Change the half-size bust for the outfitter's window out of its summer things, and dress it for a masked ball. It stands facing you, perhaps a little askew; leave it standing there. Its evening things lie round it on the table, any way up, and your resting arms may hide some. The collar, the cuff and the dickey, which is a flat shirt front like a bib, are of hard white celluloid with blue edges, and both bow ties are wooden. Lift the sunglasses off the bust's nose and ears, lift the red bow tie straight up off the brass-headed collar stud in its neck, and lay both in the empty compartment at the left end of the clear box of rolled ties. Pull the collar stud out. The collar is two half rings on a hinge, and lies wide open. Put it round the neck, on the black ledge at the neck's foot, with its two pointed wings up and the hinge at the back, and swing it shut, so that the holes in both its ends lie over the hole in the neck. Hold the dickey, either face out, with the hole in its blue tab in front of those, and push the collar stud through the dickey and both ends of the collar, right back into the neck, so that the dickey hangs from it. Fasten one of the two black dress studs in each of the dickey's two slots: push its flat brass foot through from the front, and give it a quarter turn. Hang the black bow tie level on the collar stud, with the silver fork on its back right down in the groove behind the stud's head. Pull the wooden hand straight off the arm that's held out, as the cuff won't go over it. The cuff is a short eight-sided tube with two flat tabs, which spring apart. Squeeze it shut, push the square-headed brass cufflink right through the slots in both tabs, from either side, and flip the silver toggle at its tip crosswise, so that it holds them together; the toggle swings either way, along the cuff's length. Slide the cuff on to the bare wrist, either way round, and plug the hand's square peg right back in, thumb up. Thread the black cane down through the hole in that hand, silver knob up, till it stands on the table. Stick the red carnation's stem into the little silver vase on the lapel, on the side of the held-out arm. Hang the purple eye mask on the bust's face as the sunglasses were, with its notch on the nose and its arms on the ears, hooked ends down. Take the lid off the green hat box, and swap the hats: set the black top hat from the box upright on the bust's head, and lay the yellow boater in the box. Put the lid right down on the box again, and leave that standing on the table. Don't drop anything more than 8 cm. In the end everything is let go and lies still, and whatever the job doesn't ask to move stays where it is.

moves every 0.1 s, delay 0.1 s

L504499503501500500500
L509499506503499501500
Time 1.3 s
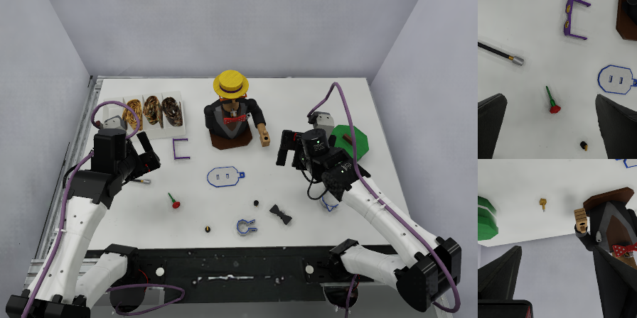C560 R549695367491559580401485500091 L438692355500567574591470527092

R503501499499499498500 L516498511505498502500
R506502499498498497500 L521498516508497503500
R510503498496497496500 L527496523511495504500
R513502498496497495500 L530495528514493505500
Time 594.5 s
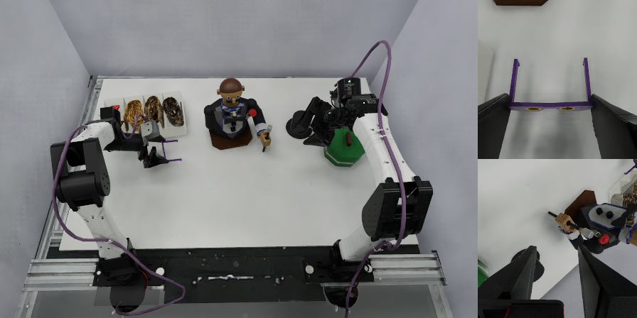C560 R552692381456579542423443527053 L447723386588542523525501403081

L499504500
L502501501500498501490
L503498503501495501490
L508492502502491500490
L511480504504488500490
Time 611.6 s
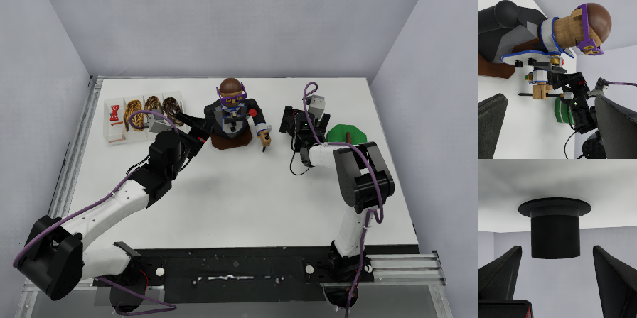C560 R564723418519536591402499521091 L482683380527521594544410507091

R503501499502502497500 L502488498503505491500
R502501499501502497500 L503487500503505494500
R502501499502502498500 L504488500504504495500
R502502499501502498500 L504489501503504496500
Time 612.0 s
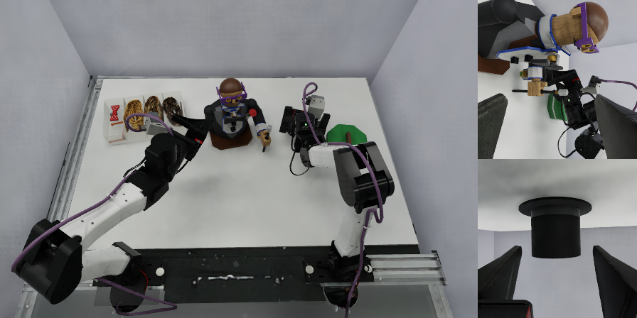C560 R565723418519536591402499521091 L481683379529519594539408507091

R502501499501502498500 L503490501503503497500
R501502499 L503489501503503497500
R501502499 L502490501503502498500
L502492501503502498500
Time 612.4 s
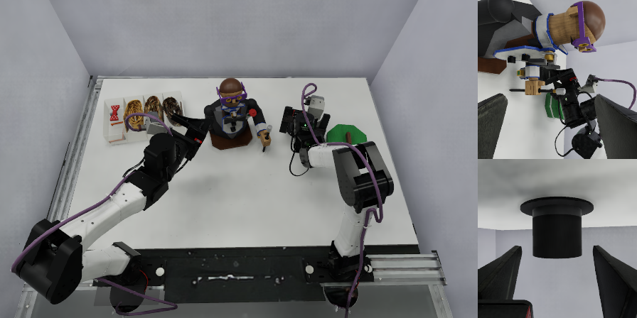C560 R565723418521535591403500522091 L481682379531518593537407505091

L502493501
L501496500
hold
hold
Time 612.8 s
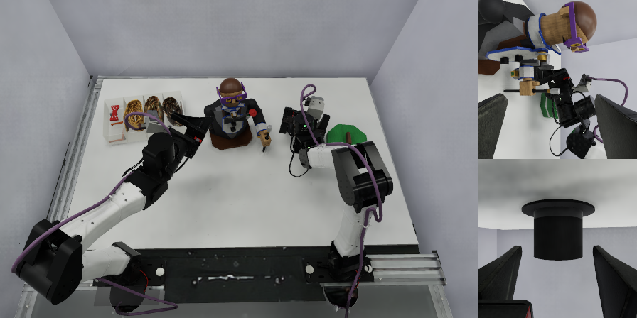C560 R565724417522534591403501523091 L482680379533515593536407503091

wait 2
R501502503
R502504505501500500500
R503509509
R502512512
R501507511
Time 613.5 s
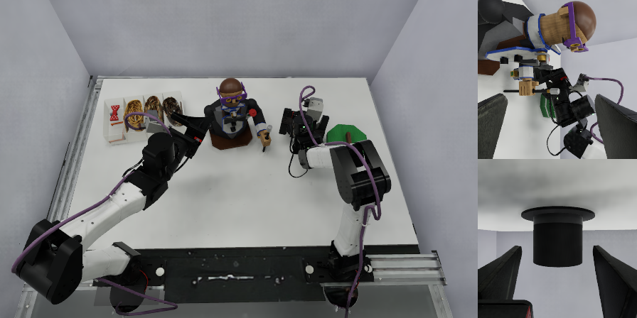C560 R565727418522535591403502523091 L482680379533515593536407503091

R502502514503500501500
R502496516504500502500
R502495517505500502500
R502493516504499502500
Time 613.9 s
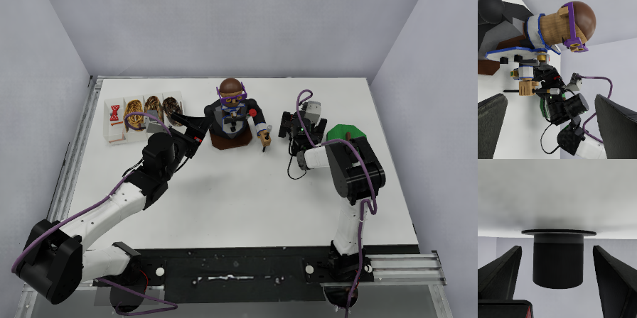C560 R566732419523536590403503523091 L482680379533515593536407502091

R501493515504499502500
R500493515504499502500
R500494516504499502500
R500497516503498502500
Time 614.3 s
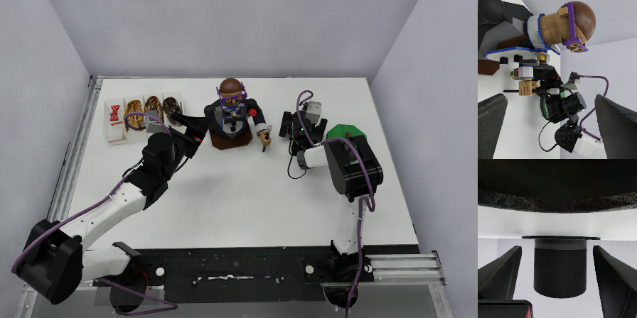C560 R566734420523536590403503524091 L482680379533515593536407502091

R500495514503498502500
R500492513503498502500
R499491511503499502500
R499491510503499501500
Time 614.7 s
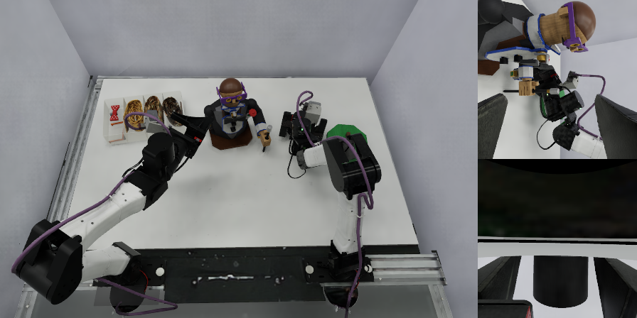C560 R567735421523536590403503524091 L482680379533515593536407502091

R499491510503499501500
R499491510502498501500
R499492509502499502500
R500494506501499501460
R500499501500499501460
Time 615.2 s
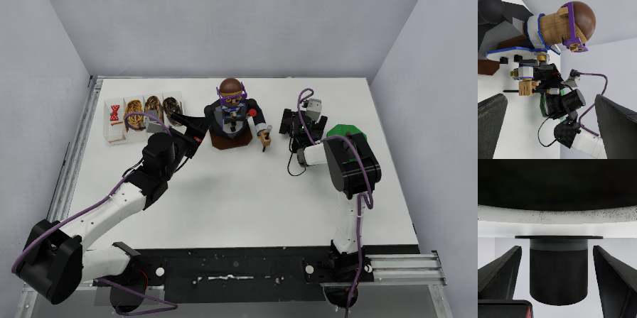C560 R567733424523534591403501523086 L482680379533515593536407502091

R499501499499499500460
R500502498499500500460
R501502498499500500460
R501502498499501500460
